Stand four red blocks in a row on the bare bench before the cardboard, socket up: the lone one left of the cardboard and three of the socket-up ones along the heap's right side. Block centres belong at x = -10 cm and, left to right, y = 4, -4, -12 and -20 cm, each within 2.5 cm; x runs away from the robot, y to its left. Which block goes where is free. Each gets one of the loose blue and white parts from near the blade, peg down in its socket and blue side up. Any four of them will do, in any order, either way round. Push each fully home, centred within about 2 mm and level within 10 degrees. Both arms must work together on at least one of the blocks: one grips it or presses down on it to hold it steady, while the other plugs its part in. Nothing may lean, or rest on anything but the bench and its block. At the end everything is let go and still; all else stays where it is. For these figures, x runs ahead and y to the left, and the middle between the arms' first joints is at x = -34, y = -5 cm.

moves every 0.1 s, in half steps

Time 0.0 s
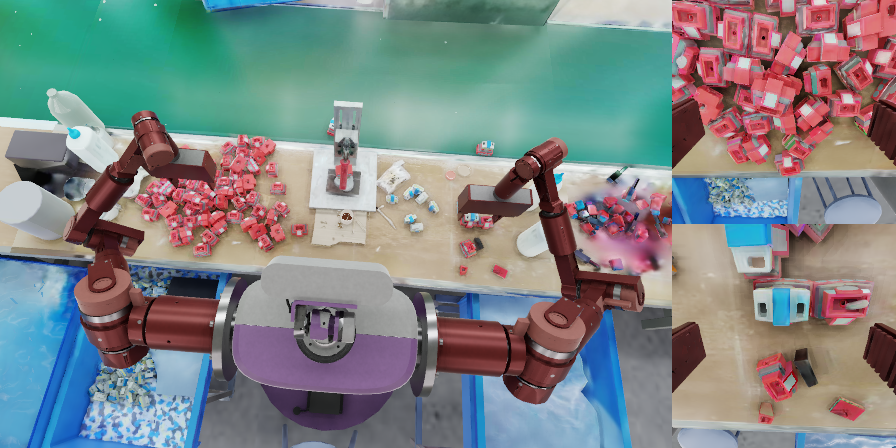C571 R605771347498600498600502493092e656744291 L408754364500600499600500490093e353736325

L525510502500506500500e513504509
R501504496 L583530510498524499500e549512531
R501504496 L654552508497544498500e594520554
R499504497 L701564496498558499500e627520562
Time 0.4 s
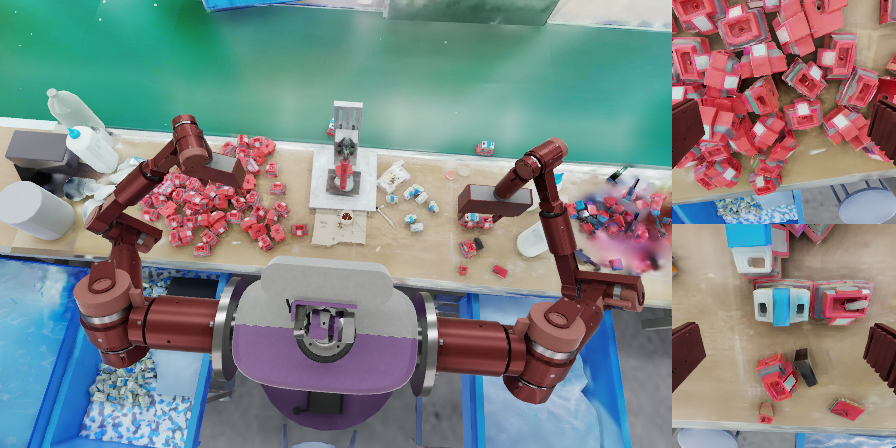C571 R605771347498600498600502493092e656744291 L431762365500600497595499467093e365738332

L709562480503562499500e636516556
L680548470506554499500e622508542
L613528476504534501500e581502524
L544508492503512499500e533500508
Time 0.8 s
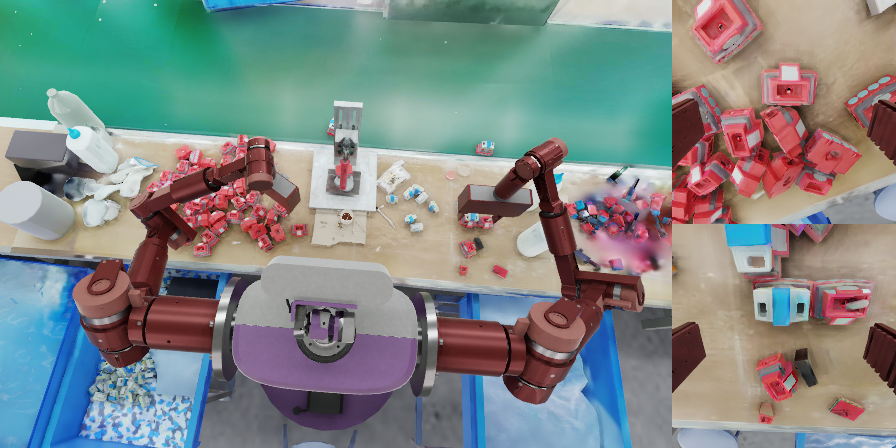C571 R605771347498600498600502493092e656744291 L462770359500600499579499438093e386740340

L508500503
L498498506
L498500503
L498500503
L498500503
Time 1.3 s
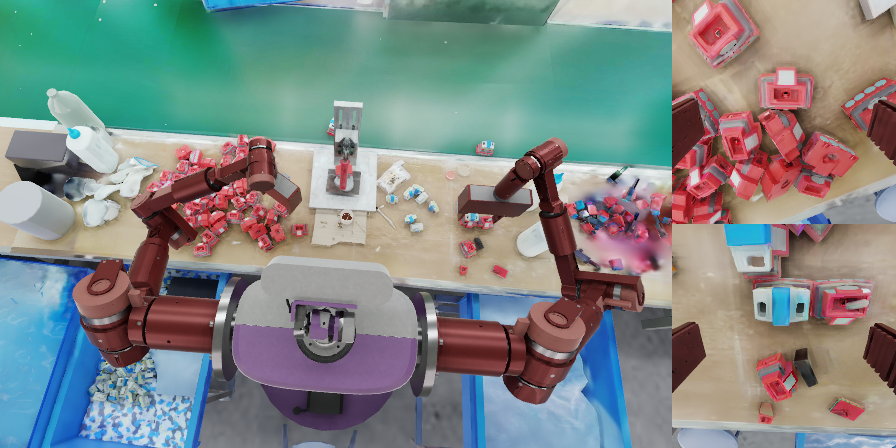C571 R605771347498600498600502493092e656744291 L463770359500600499579499438093e387740340

hold
hold
hold
hold
L500510500500502500471
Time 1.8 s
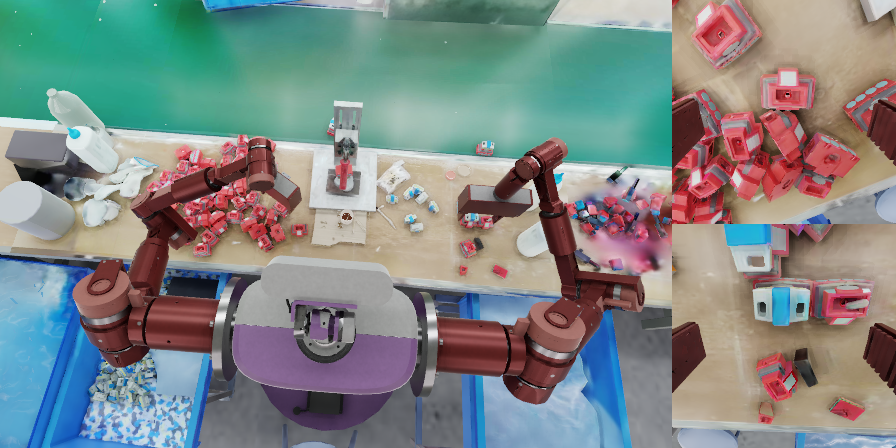C571 R605771347498600498600502493092e656744291 L463771360500600500579500438084e387740340

L501522498500502500471
L501526498500502500489
L501526498
L500526500
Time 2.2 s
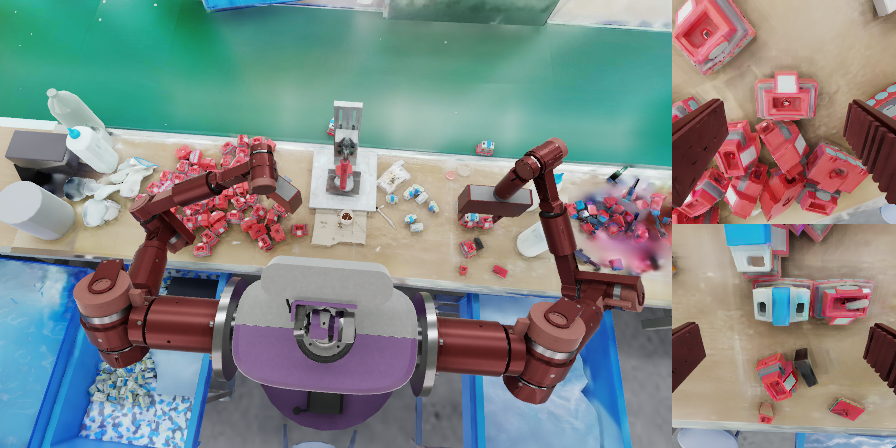C571 R605771347498600498600502493092e656744291 L463776359501600500578499437065e385742338

L498526499e489500495
L498526499e491502496
L500526500
L501526498
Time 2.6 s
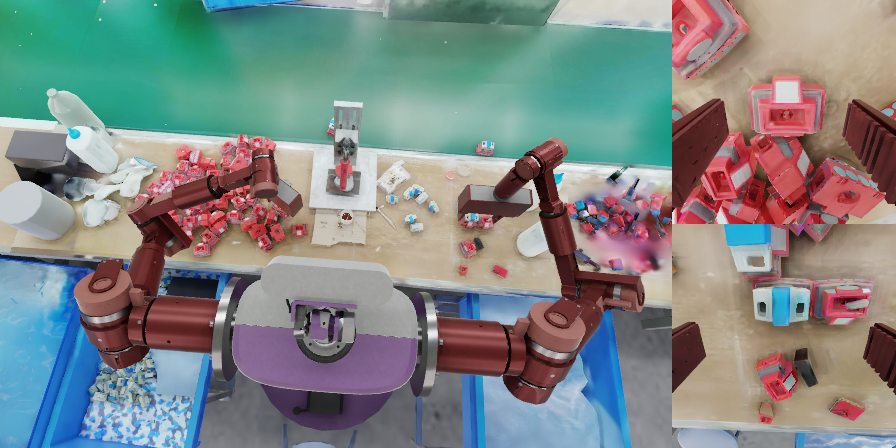C571 R605771347498600498600502493092e656744291 L463781359501600500578499437065e384743337

L500526500
L500524500
L498522499
L500512500500502500469
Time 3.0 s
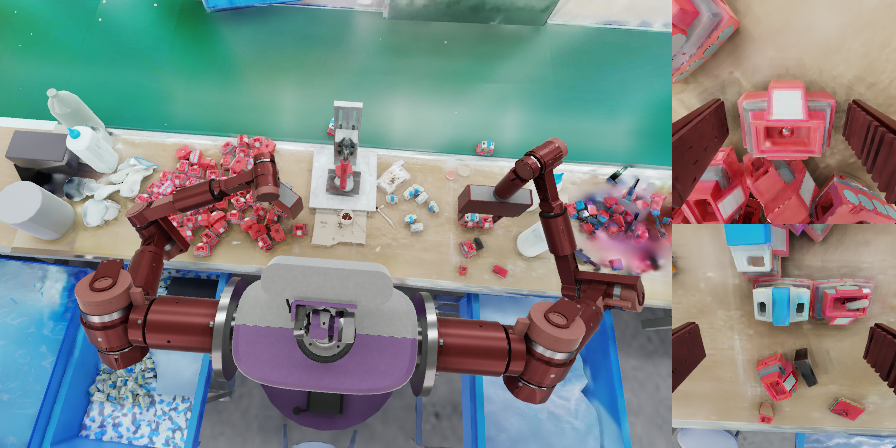C571 R605771347498600498600502493092e656744291 L463785359501600500578499437056e383744335

L500502500500502500469
L500500500500500500487
L500500500500500500487
L500500500500500500487
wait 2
L500454500
L500406500
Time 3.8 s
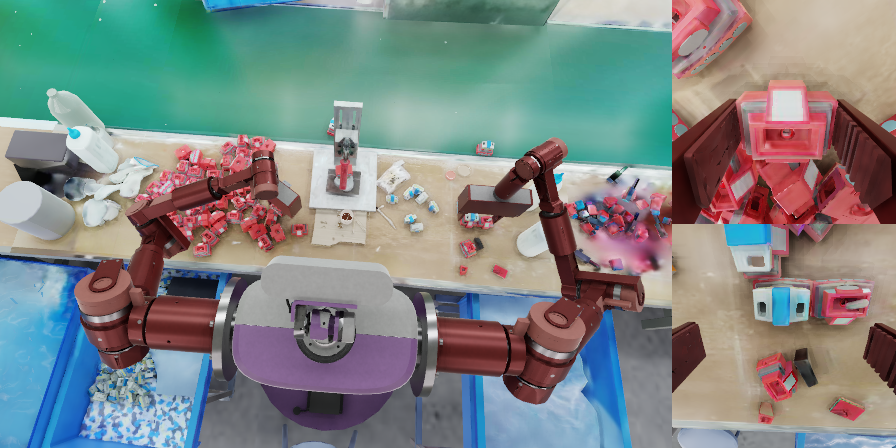C571 R605771347498600498600502493092e656744291 L462780359500600500578500437048e384743337

L505392482502512501490
L508400460502526501490
L506444473500518500490
L503482495
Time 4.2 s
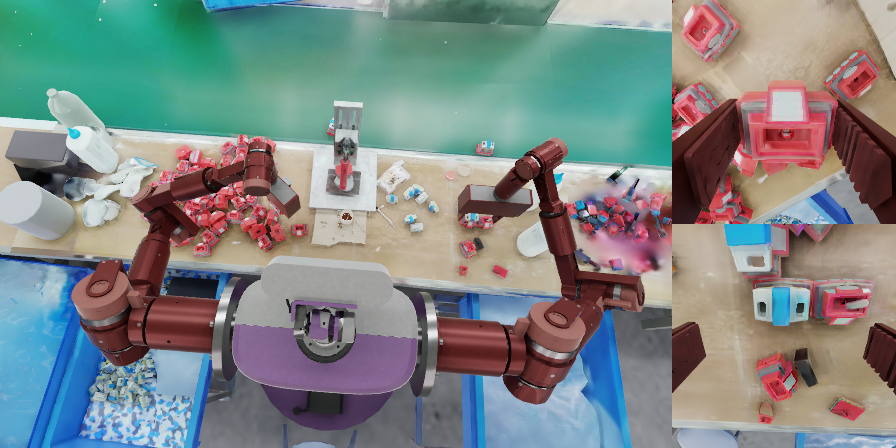C571 R605771347498600498600502493092e656744291 L464764354500600500570500429048e389737343

hold
hold
hold
R499452502500500500461
R500406500500500500461
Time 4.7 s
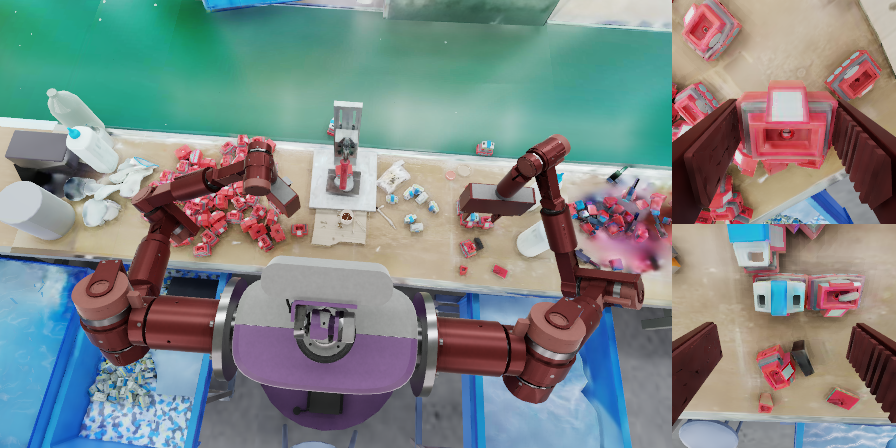C571 R606765346499600497600501492065e655742294 L463764354500600500570500429048e389737343

R473398518502500501481e489450580
R445410531502502504495e483440592
R464448521
R490484508
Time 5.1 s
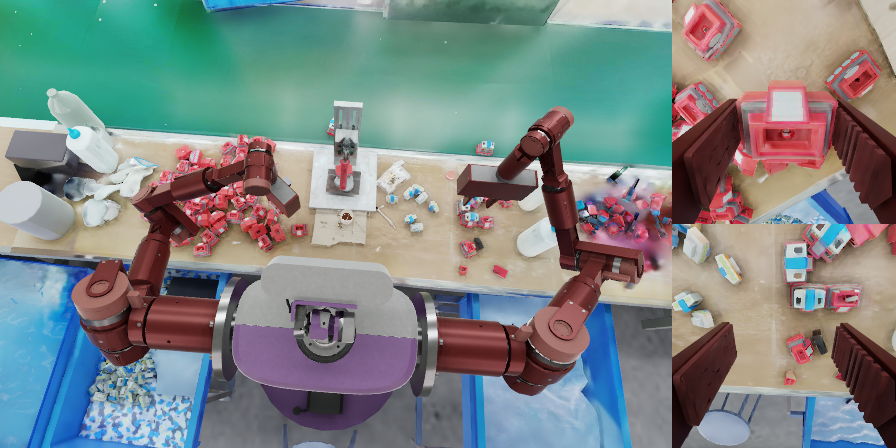C571 R598751350496600499600504492054e652734308 L463764354500600500570500429048e389737343

hold
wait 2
R478512511e485504512
R419540544499502502500e446516541
R348572571e398526568
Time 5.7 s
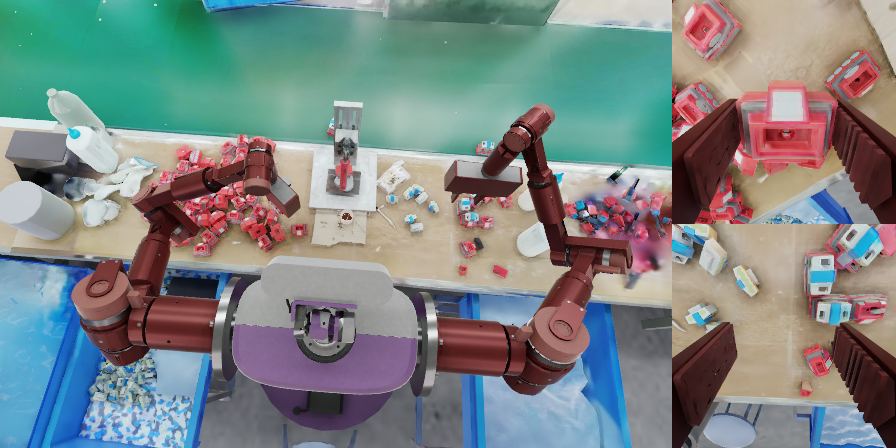C571 R587757356496600498599504490054e645736313 L463764354500600500570500429048e389737343

R299592578503500499500e363530581
R288594566508498496500e351524573
R315580544510496492500e366514554
R379550522507496493500e410506533
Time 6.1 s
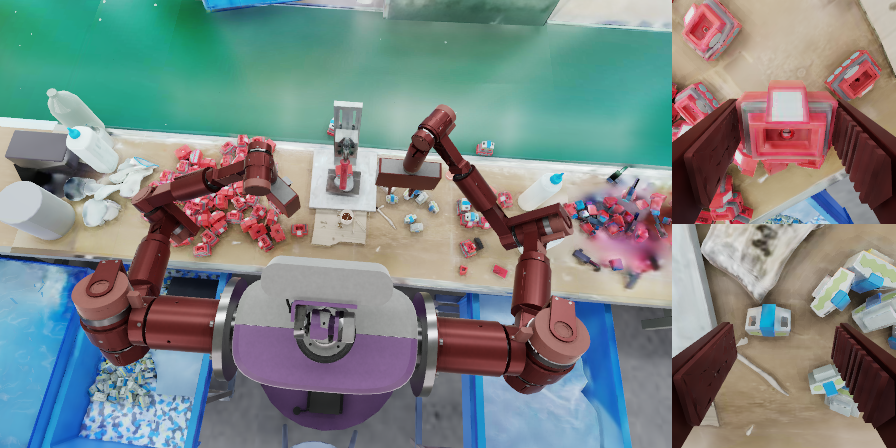C571 R549774368499600503600501492054e620741326 L463764354500600500570500429048e389737343

R451520505e463502511
R492504502
hold
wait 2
L521514469502520501490e517508497
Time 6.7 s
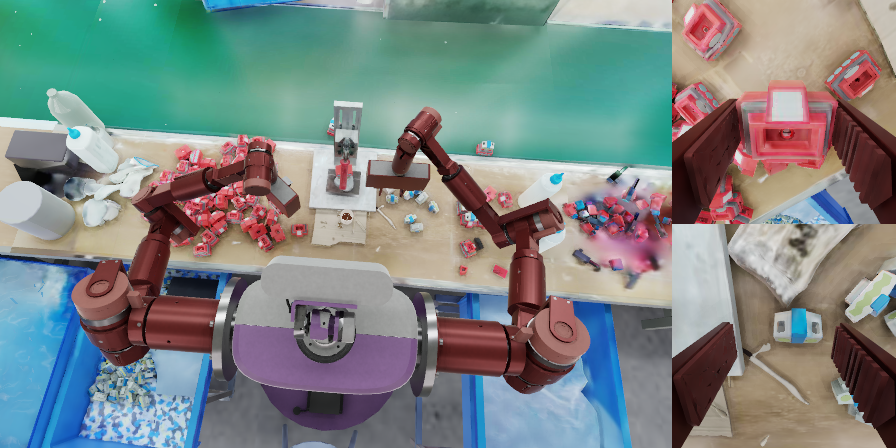C571 R545776369500600504600500492054e615741327 L464764353499600500568501427048e391738343

L568542396501566503490e554524491
L596556338499600502490e583534484
L575540358498582499490e570528482
L532516435498534499490e533514491
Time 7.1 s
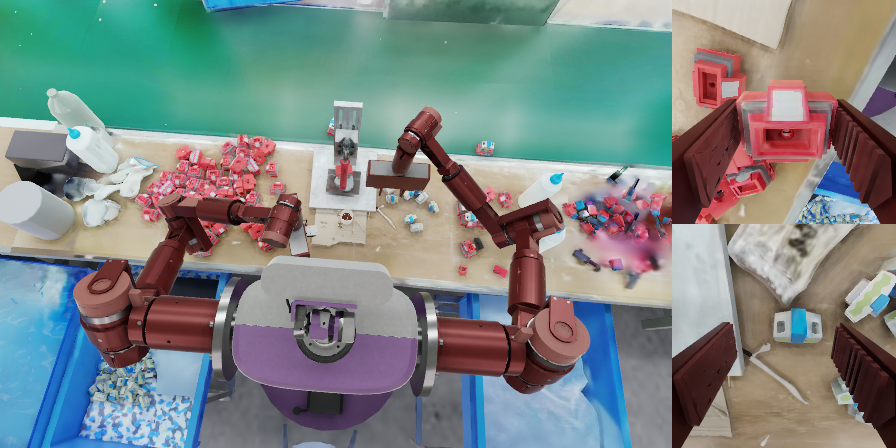C571 R545776369500600504600500492054e615741327 L478773328499600500522500402047e402742340

L506504487500506500490
hold
hold
hold
L507518490498506499490e497508493
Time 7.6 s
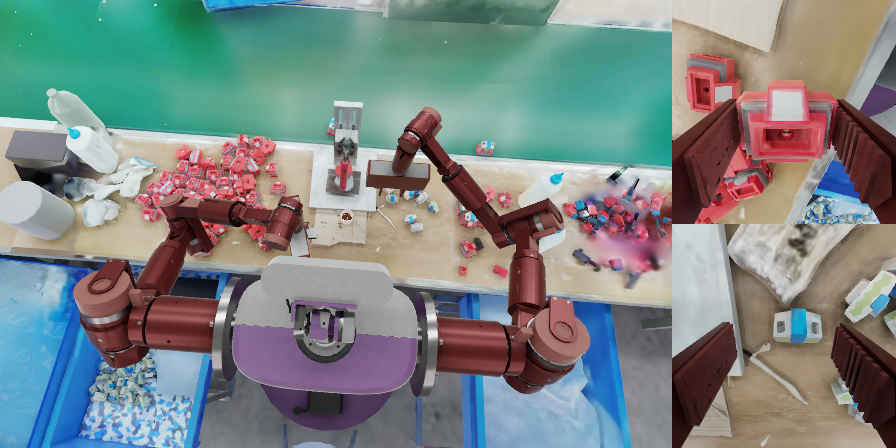C571 R545776369500600504600500492054e615741327 L479773327499600500518500402047e403743340

L516552472498518499490e496524478
L518560466498520499490e496528473
L509532480500510500490e497516486
L501508496
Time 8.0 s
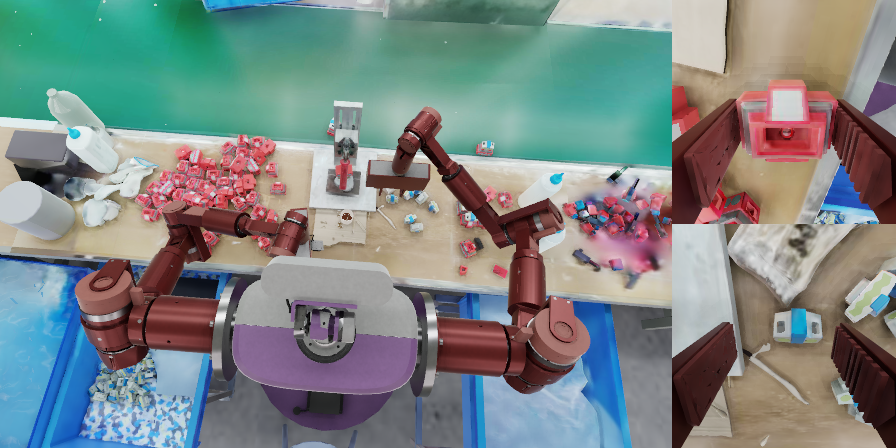C571 R545776369500600504600500492054e615741327 L482782322500600500509500400047e403747337

hold
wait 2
R504508498504504501500 L500504500
R511518495507506500500 L500510500
R511524495507504500500 L500508500
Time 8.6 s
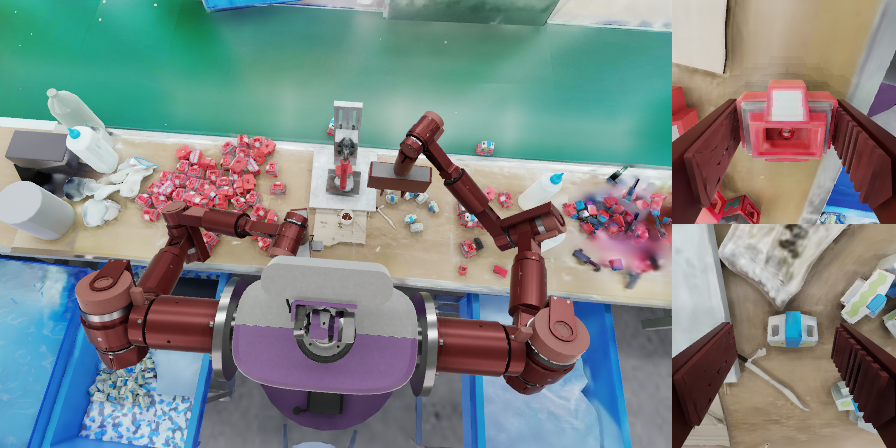C571 R546778369500600507599501489054e617743325 L482783322500600500509500400047e402747336

R507524497e500528476
R503524499e490528479 L500504500
R500524500 L500510500
R500522500 L500512500e497514486
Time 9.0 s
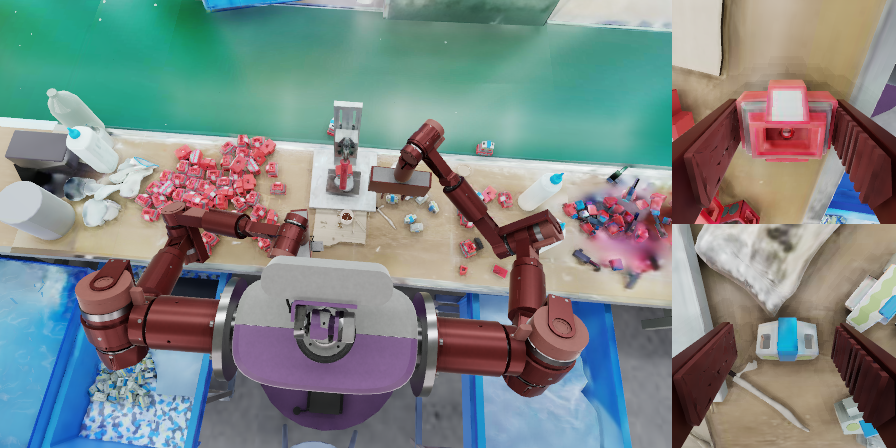C571 R547782368500600508599501489054e617746321 L482784322500600500509500400047e402747336

R500520500 L500512500e497516483
R500510500500500500469 L499506497498500499516
R500504500501500498469e493510493 L498502499498500499516
R500500500501500498487e492508494 L500500500500500500508
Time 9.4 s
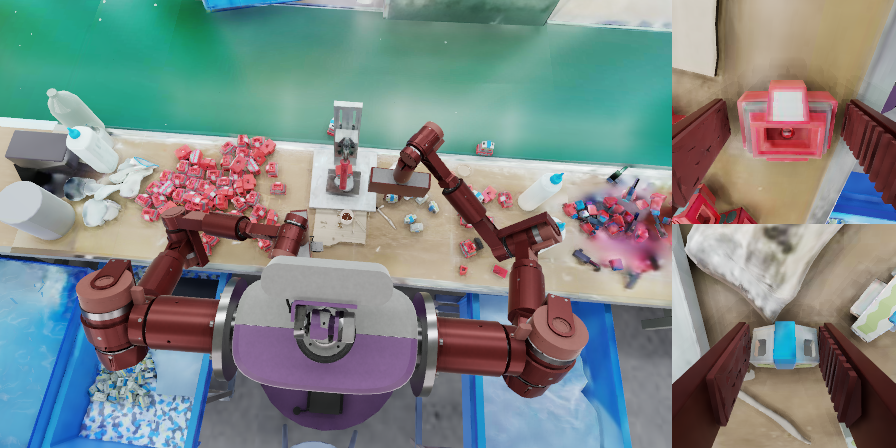C571 R547784369501600509599500488036e617748320 L482785322500600500509500400062e401749334

R498500499500500500487
R498500499499500502487
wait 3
R500454500 L500474500498500503500
R500406500 L500450500495500507500
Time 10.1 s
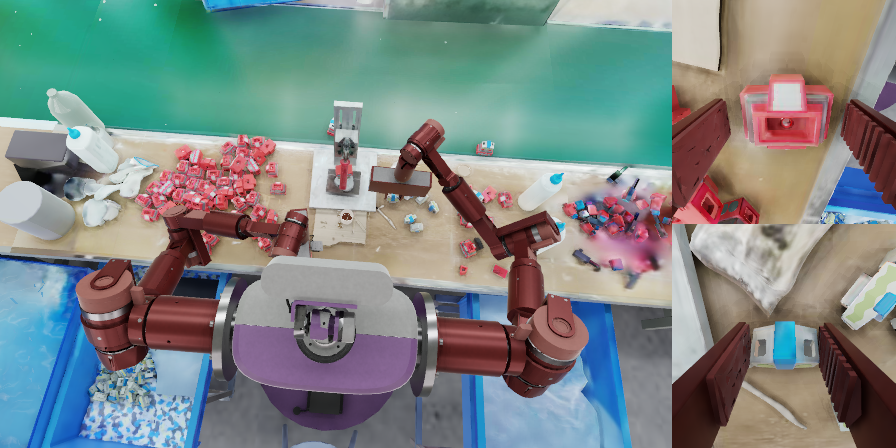C571 R548779368501600508599500488036e616747321 L481782322498600499509499400063e403748335

R492398473501484506490 L501438503495500507490
R483410443502470511490 L499438504494500505490
R482424427501466513490 L499438516e517450543
R481430422500466514490 L497440529e501436552
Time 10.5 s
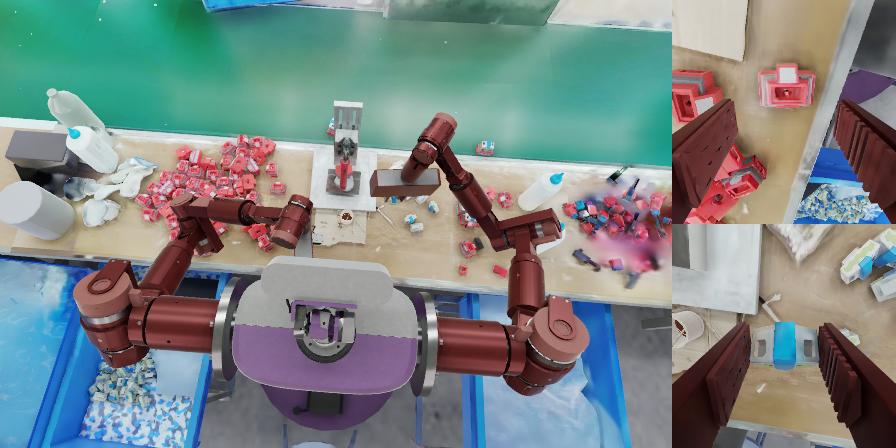C571 R544762358493599508600506506036e614743325 L481771323495600495509495400054e410742340

R479432418500466514490 L492438536503502499500
R479434418503466514490 L494438534
R487462452508434506490 L496464519e492450533
R496490488515402496490e547454523 L499490504e484458528
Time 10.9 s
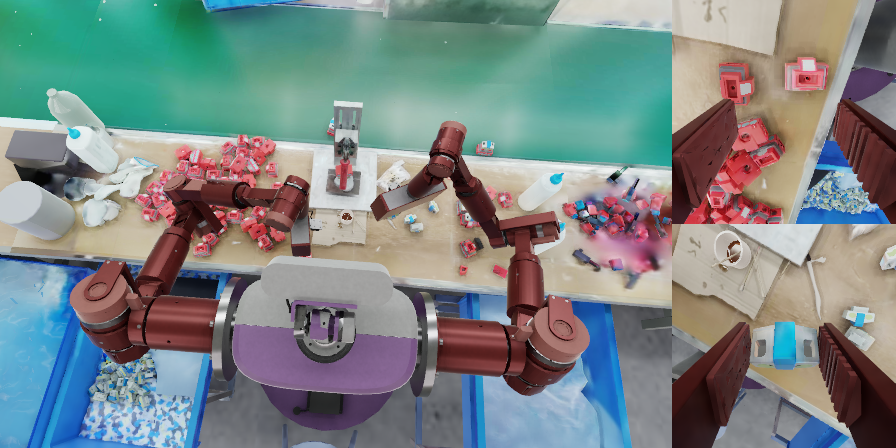C571 R540750343482598506586512550036e614742326 L480760329495600496508496400054e409732348

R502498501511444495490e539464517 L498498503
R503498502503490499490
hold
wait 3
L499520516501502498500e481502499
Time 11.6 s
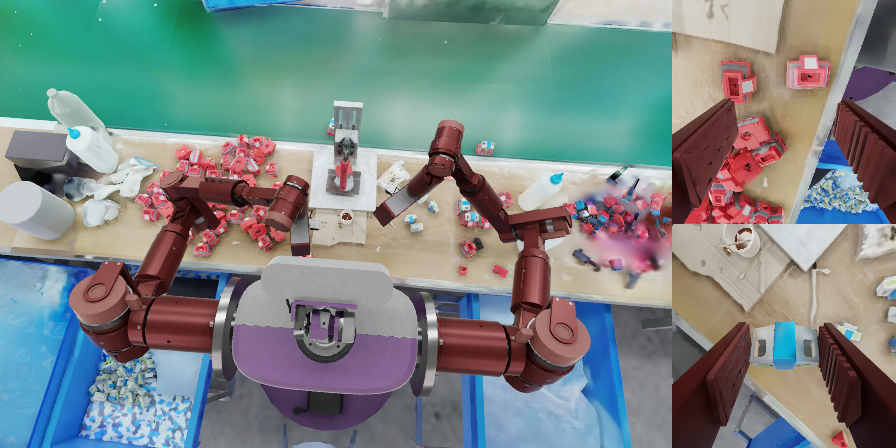C571 R541750344483598506577510563036e618737328 L480761330495600496507497400053e406730349

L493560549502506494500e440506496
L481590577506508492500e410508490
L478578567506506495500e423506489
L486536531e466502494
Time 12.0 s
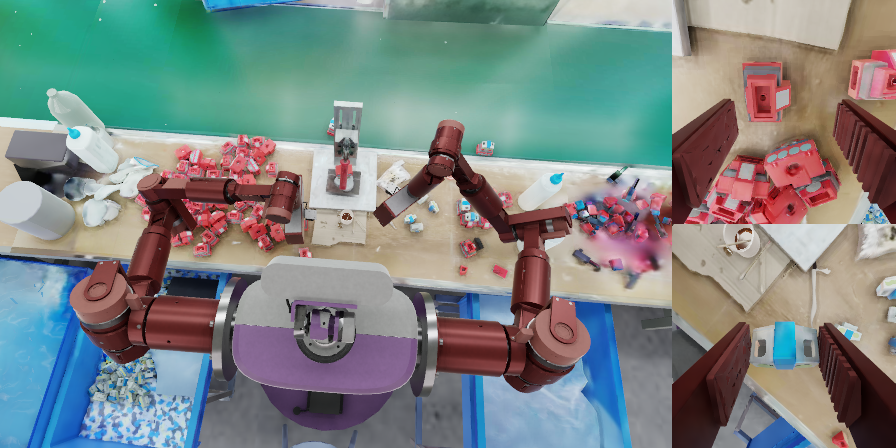C571 R541750344483598506577510562036e618737328 L477774342499600499503499400053e393731348

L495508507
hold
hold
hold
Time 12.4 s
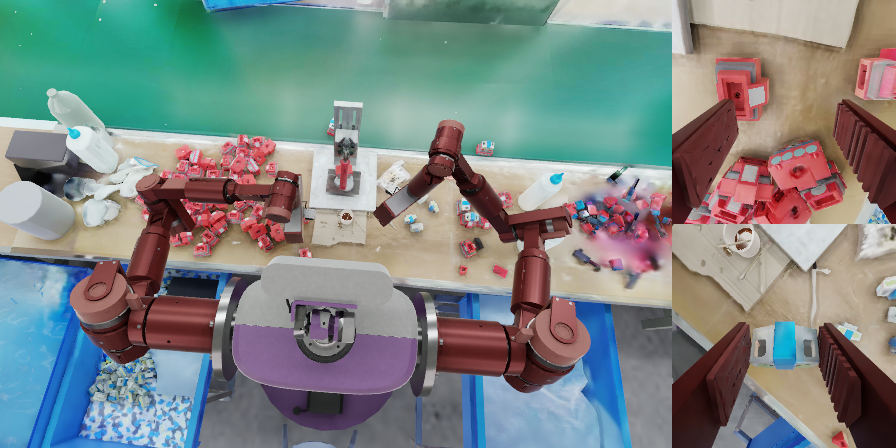C571 R541750344483598506577510563036e618737328 L477775343500600500503500400053e393731348

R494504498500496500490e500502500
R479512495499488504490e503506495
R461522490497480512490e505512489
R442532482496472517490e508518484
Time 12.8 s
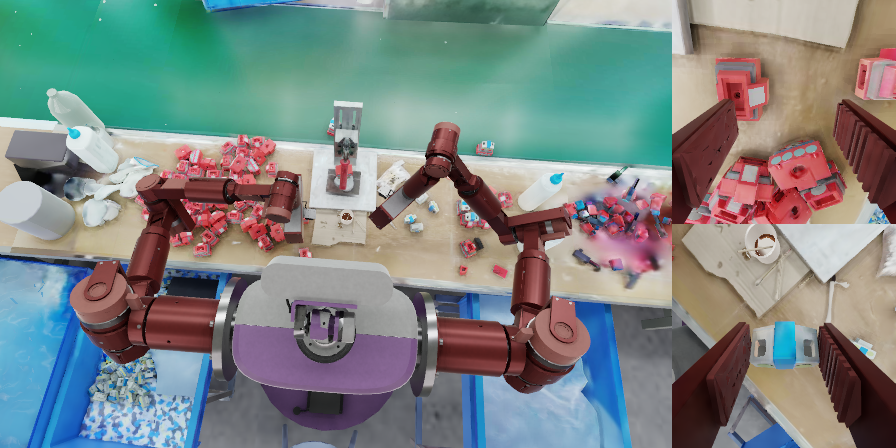C571 R536752343478597504571513569036e618739327 L477775343500600500503500400053e393731348

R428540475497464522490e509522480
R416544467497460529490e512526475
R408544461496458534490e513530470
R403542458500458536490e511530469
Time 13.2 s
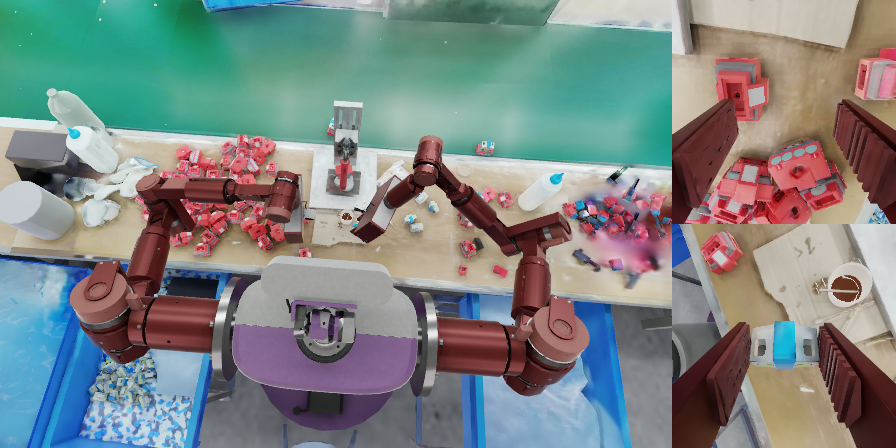C571 R516761335456589492539527588036e621745321 L477775343500600500503500400053e393731348

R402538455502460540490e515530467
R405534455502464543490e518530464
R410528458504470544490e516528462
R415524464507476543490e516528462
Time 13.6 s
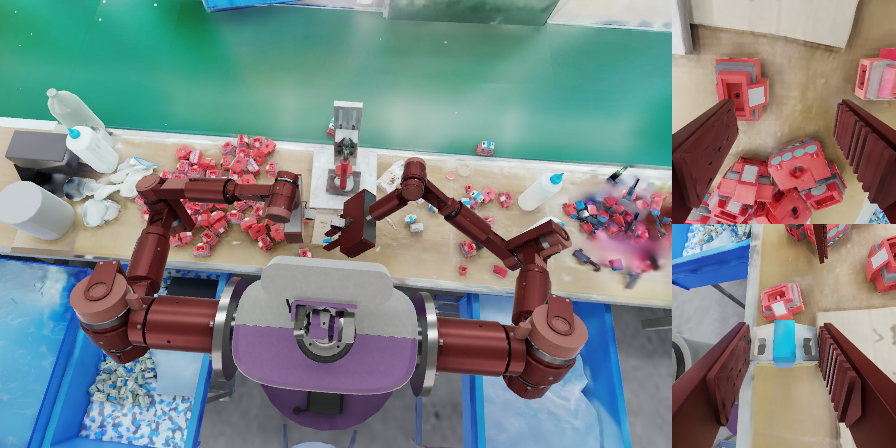C571 R495768327433572481505530595036e624751314 L477775343500600500503500400053e393731348

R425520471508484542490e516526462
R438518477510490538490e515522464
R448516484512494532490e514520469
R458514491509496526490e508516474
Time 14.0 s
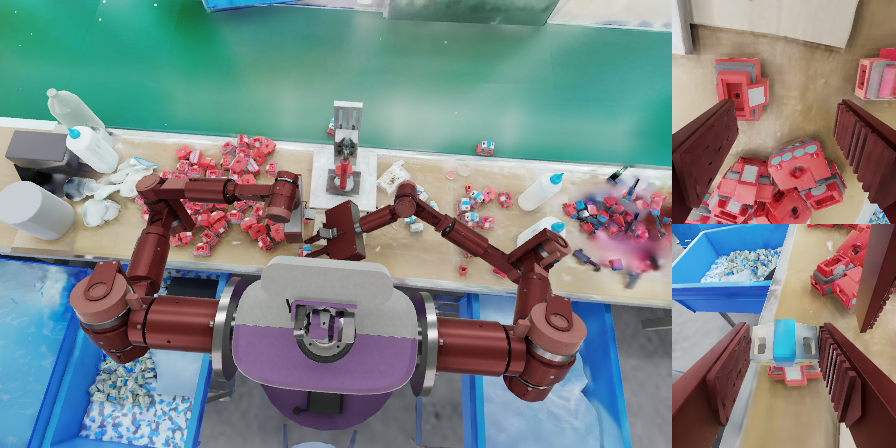C571 R483771323418554480490521597036e627755307 L477775343500600500503500400053e393731348

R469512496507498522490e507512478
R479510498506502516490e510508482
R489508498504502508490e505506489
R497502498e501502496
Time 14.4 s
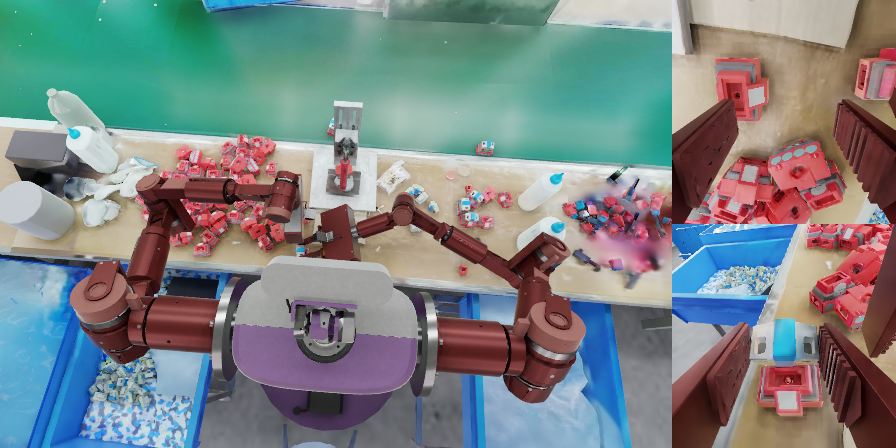C571 R479773323413546483489516598036e628757304 L477775343500600500503500400053e393731348

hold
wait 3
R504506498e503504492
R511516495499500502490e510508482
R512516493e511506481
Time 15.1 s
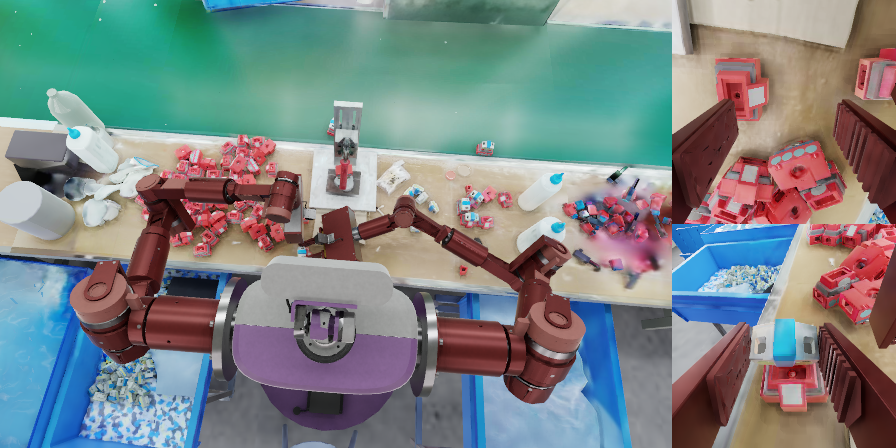C571 R480774322413546482488516598036e629758302 L477775343500600500503500400053e393731348

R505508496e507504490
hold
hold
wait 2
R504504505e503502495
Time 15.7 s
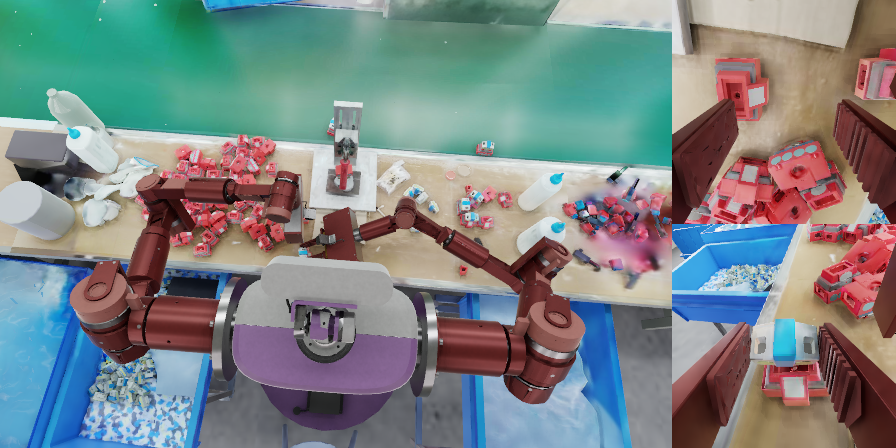C571 R481775322413546482488516598036e630758301 L477775343500600500503500400053e393731348

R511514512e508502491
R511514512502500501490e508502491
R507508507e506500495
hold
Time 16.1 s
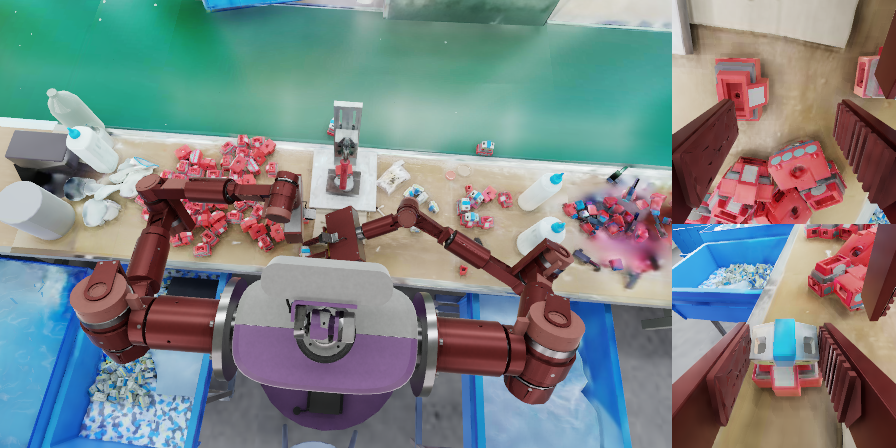C571 R482777323413545482488515598036e631758300 L477775343500600500503500400053e392730348

hold
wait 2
L504500515500502500500e497486508
L507500546500504500500e494462520
L508500556e493458522
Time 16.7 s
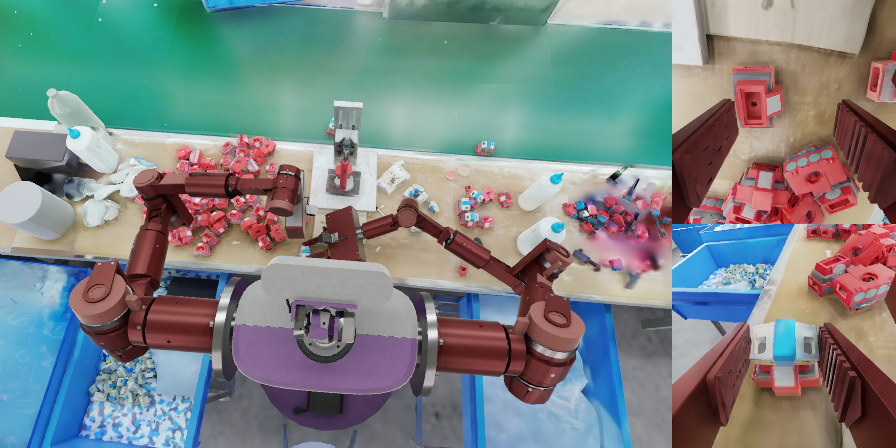C571 R482777323413545482488515598036e631758300 L478776348500600499500499400053e392727350

L503498531e495476511
L500500507
hold
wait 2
R498504496507502490490 L499510502
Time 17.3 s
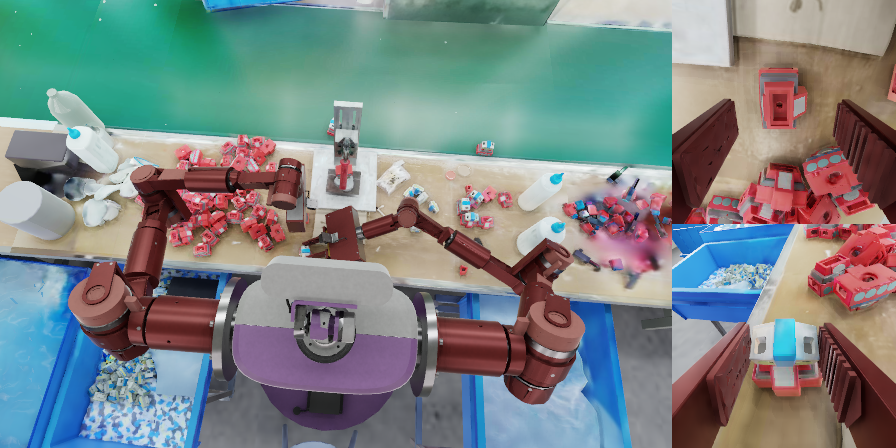C571 R482777323413546483489515598036e630758301 L478776350500600499501499400053e391725351

R497506493512502482490 L498522503
R499506494516500480490e469508510 L498526503
R498508496517500478490e458518501 L499528502
R496510495516500477490 L497528501
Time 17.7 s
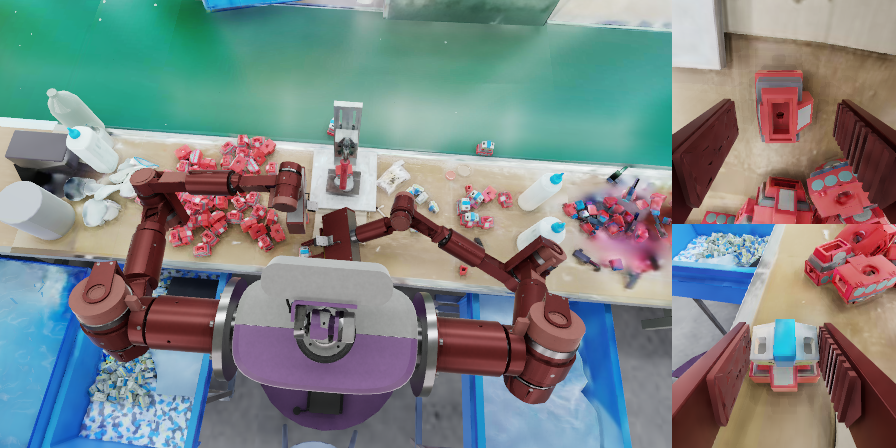C571 R481778323421560490491505600036e625759303 L478781351500600499500499400053e390727350

R496510495515500479490 L498528499
R499506497509500487490e466520489 L500524500
R501504498e472532466 L500520500e501520488
R501504496498500499516 L500512500500502500469e501516491
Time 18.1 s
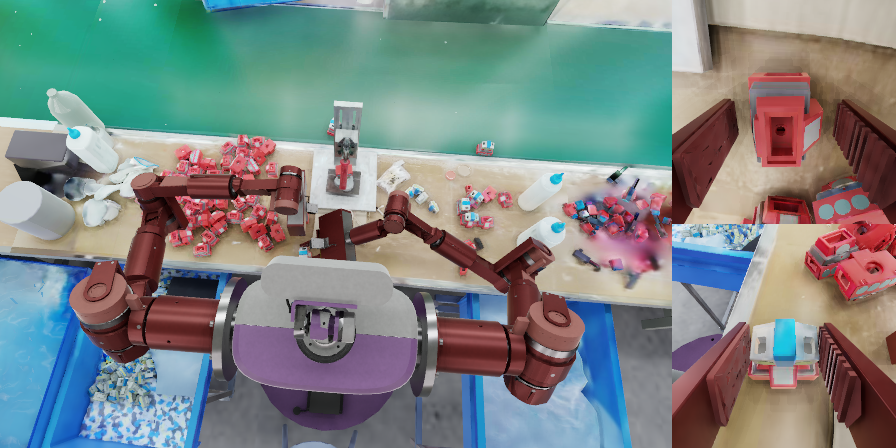C571 R481778322425566494492500600036e619761303 L478785351500600499500499400053e390729348

R502504497500500500516 L499504497500502500469
R501502498500500500507 L498500499500500500487
L500500500500500500487
L500500500500500500487
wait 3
R523460501495500494500 L500454500
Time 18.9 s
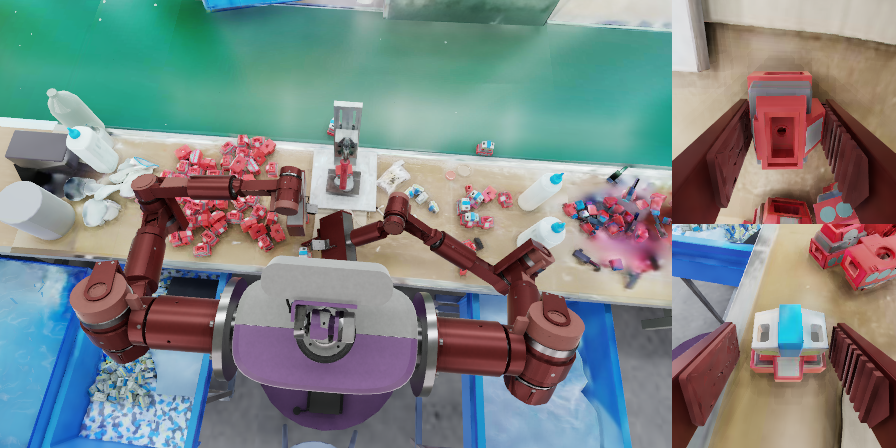C571 R483779321427568492492502600051e619761304 L477784351499600499500499400036e391729348

R547418503490500486500 L500406500
R555406523492514483500 L524398482501516498490
R559414538494526481500e488466545 L546410461501532498490
R535452524497516491500e489486519 L531452473501522498490
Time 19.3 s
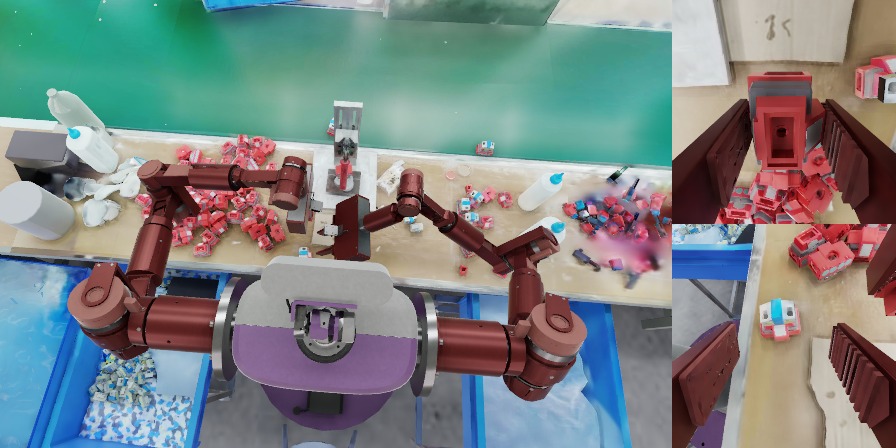C571 R493762326434575495504509600051e618754313 L483766346500600499487500401036e397722353

R507486507 L509486494
hold
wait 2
R506502502501502498500e503498499
R523512513497512493500e513496499
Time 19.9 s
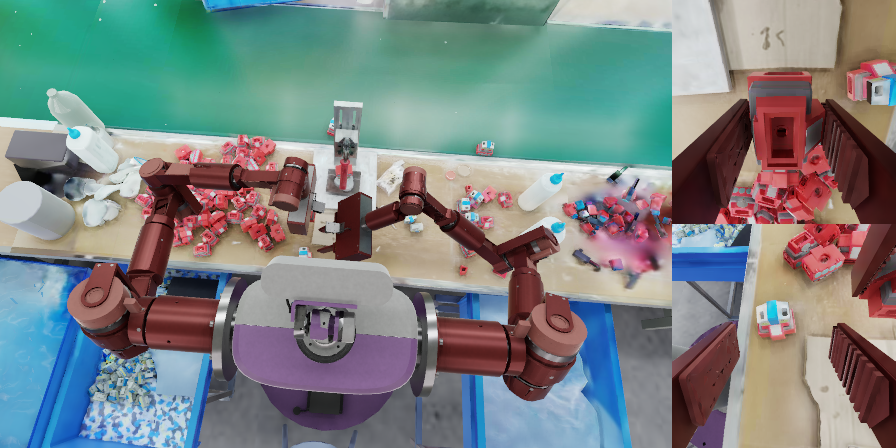C571 R495761327435576497507510599051e619753314 L483765346501600500486500401036e399721354

R546524524493522486500e524494497
R567532536491532482500e535490495
R586536544490542479500e544488492
R604538549490550476500e551486489
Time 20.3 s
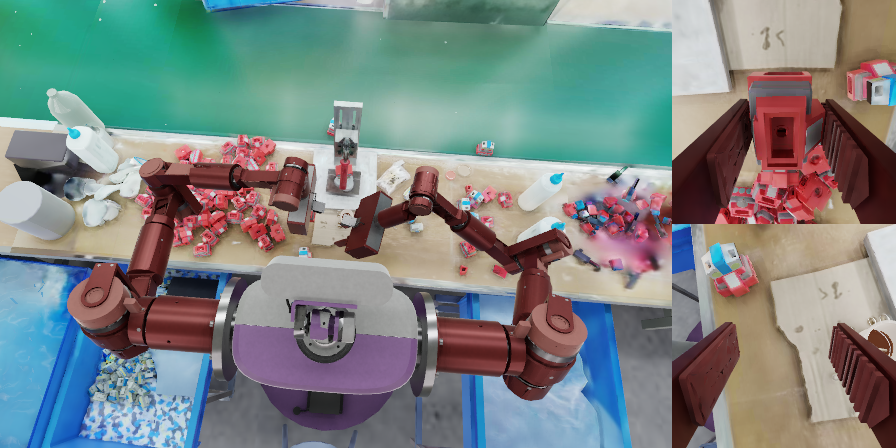C571 R510769334447585506534514593051e626751312 L483765346501600500486500401036e399721354

R618536551490556476500e555482487
R625532551492560476500e556480485
R630528547494562477500e555480484
R626520542496560481500e553480483
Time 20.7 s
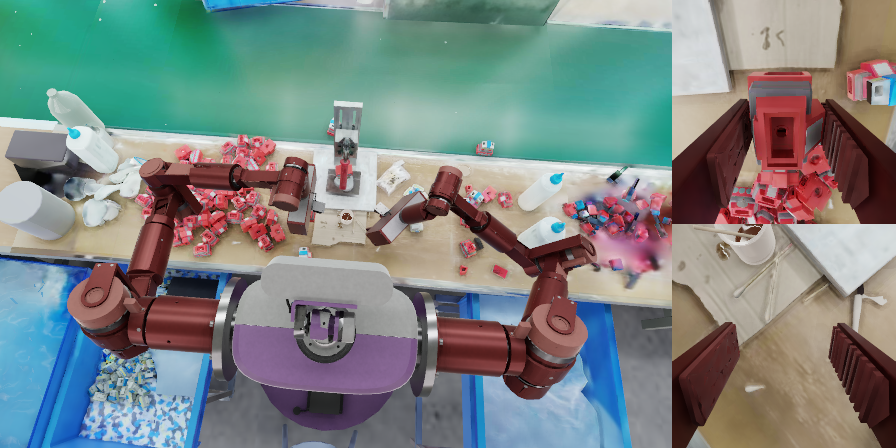C571 R536775344469593520573510567051e637748309 L483765346501600500486500401036e399721354

R621514536498558482500e548480482
R609508528500554486500e542482485
R592504521501544488500e535484485
R570500514501532491500e525488488
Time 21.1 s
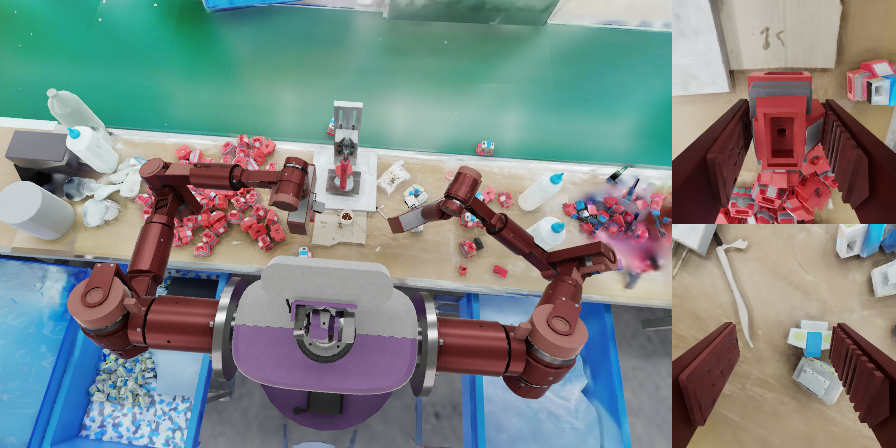C571 R556777349485595527592503539051e645744306 L483765346501600500486500401036e399721354

R540498508502520494500e513494495
R515500503501508498500e504498498
hold
hold
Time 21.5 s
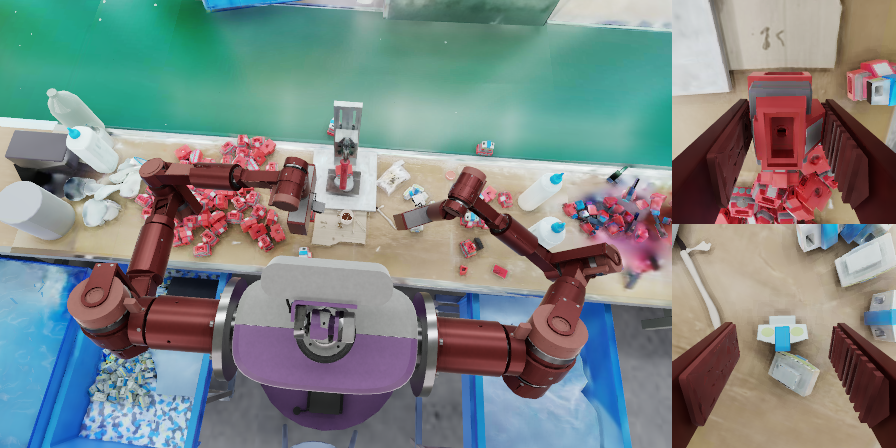C571 R561777351490595529595500531051e647743305 L483765346501600500486500401036e399721354

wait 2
L504502498500504500490e504498501
L510504492500514500490e508496503
L517508485502526501490e514494505
L526514476502536501490e521490505
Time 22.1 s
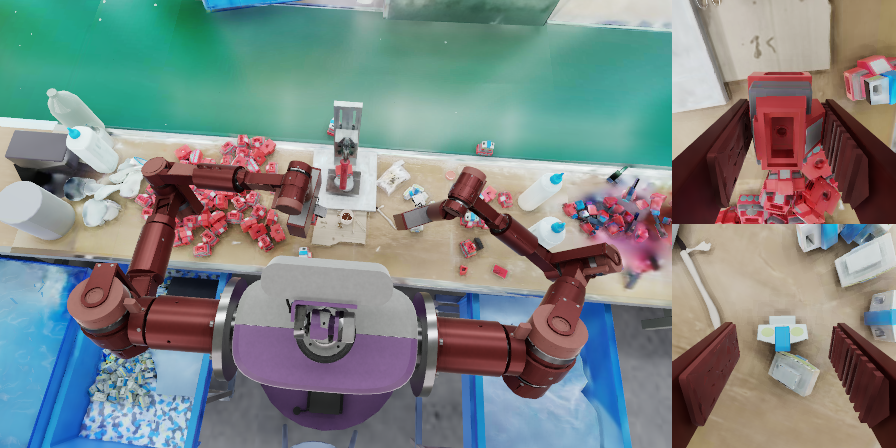C571 R561777351490595529595500531051e647743305 L485767343500600500472500404036e401720354

L530518470501548498490e523488506
L534522465501556498490e524486507
L534524460500560500490e532484507
L535526456500564500490e534484506
